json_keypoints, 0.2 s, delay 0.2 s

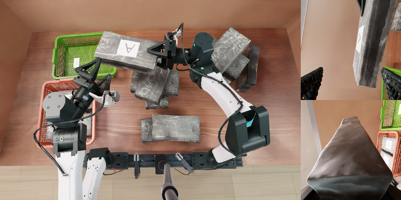R 373 37 348, 7 100 0, -1 0 -100, 48. L 286 190 397, 88 -47 -4, -10 -11 -99, 88. Camera 15 26 913, 31 2 -95, 0 -100 -2
{"right": {"points": [364.7, -82.2, 348.2, 372.8, 37.5, 382.0, 372.2, 37.5, 314.5]}, "left": {"points": [180.1, 246.4, 402.3, 280.2, 184.2, 343.7, 291.6, 195.6, 450.6]}}

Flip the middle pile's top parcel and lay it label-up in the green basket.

{"right": {"points": [364.7, -82.2, 348.3, 372.7, 37.5, 360.2, 372.4, 37.5, 336.5]}, "left": {"points": [226.7, 237.3, 360.3, 326.5, 172.5, 304.2, 327.5, 170.5, 412.0]}}
